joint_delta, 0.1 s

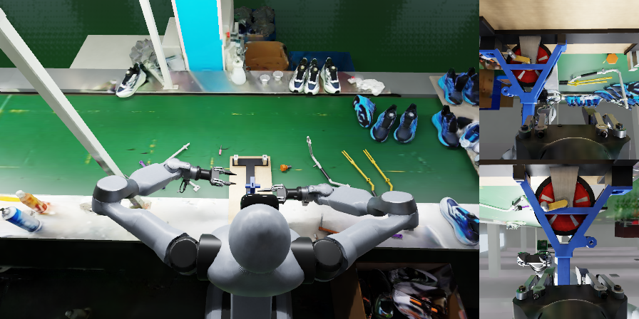R joints -160 -30 84 98 -106 -42 42, 352 -36 184, -2 100 -4, -100 -2 -1, 34. L joints 146 30 -78 -90 103 28 -52, 431 88 183, 2 -96 -29, 100 2 -2, 48. Camera -192 33 1330, 54 2 -84, 3 -100 -1

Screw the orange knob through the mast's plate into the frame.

R498509503495506500515501 L500500500500500500500499
